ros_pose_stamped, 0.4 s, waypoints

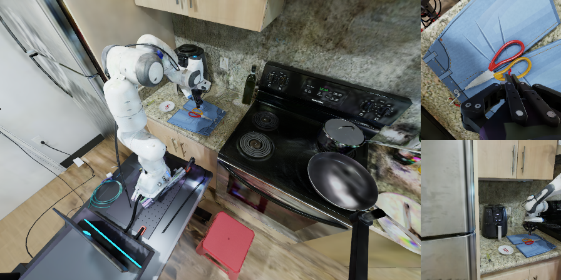R 512 -1 91, -3 1 -100, 62 78 -1, 7. Camera -260 -488 881, 54 27 -80, 44 -90 -1
pose: {position: {x: 0.5123, y: -0.0006, z: 0.0910}, orientation: {x: -0.329, y: -0.944, z: 0.000, w: 0.016}}
gripper: {position: 0.0066}

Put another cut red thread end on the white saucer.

pose: {position: {x: 0.4993, y: 0.0730, z: 0.0901}, orientation: {x: -0.322, y: -0.947, z: -0.001, w: 0.002}}
gripper: {position: 0.0000}
